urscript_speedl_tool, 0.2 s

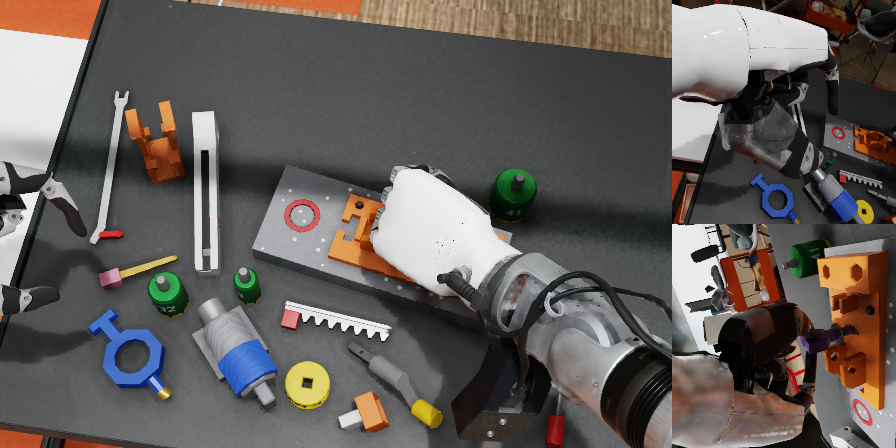R 83 690 304, 19 80 57, -94 -2 33, 12, tips 10 90 180, 0 117 180, -11 82 116, -28 85 117, -46 87 119. L -193 549 216, 75 65 -13, -36 23 -91, 40, tips 6 -73 186, -4 -131 182, -16 -84 118, -33 -83 117, -51 -87 118. Camera 765, 0 91 41, 100 0 0

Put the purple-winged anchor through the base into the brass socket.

speedl(in_tool([0.010, 0.000, -0.005, 0.01, -0.26, 0.02]), a=5) # right
rq_move(255) # right
set_thumb([0.000, 0.000, 0.000]) # right
set_index([0.000, 0.000, 0.000]) # right
set_middle([0.000, 0.000, 0.000]) # right
set_ring([0.000, 0.000, 0.000]) # right
set_little([0.000, 0.000, 0.000]) # right
speedl(in_tool([0.000, 0.000, 0.000, 0.00, 0.00, 0.00]), a=5) # left
rq_move(154) # left
set_thumb([0.000, 0.000, 0.000]) # left
set_index([0.000, 0.000, 0.000]) # left
set_middle([0.000, 0.000, 0.000]) # left
set_ring([0.000, 0.000, 0.000]) # left
set_little([0.000, 0.000, 0.000]) # left
